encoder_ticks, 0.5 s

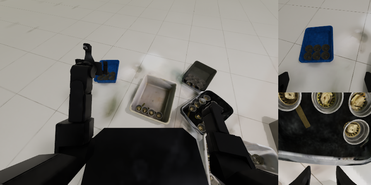R joints -3 16 -12 -69 -21 -37 74, 392 -428 164, -5 -7 -100, -81 -59 8, 33. L joints 12 -10 1 107 2 0 -62, 609 270 475, 84 10 -53, 3 -99 -14, 99. Torso joints 295. Base. Camera 219 26 833, 50 0 -87, 0 -100 0
2019,2230,1917,1258,1811,1624,2891,33,2188,1931,2060,3263,2075,2044,1348,99,295,0,0,2048

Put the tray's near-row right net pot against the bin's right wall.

1953,2232,1853,1393,1773,1497,2842,34,2188,1931,2060,3263,2075,2044,1348,100,295,0,0,2048
